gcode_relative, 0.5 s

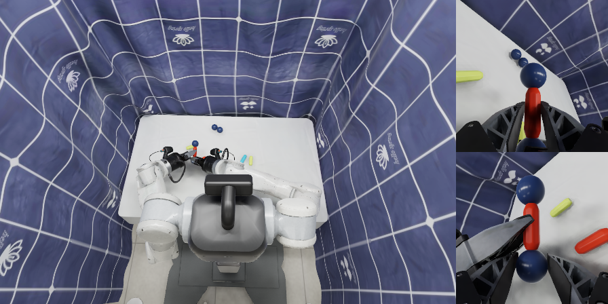R 372 176 91, 45 76 -46, 19 -59 -79, 34. L 411 183 104, 66 -67 -34, -20 -59 78, 18. Camera -177 -8 1230, 47 2 -88, 3 -100 0

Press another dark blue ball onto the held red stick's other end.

T1 G91 G1 X-3.9 Y-4.9 Z3.2 A0.1 B-0.4 C-0.2 S48.6
T2 G91 G1 X-0.8 Y-0.2 Z-0.8 A0.0 B0.1 C-0.1 S2.4
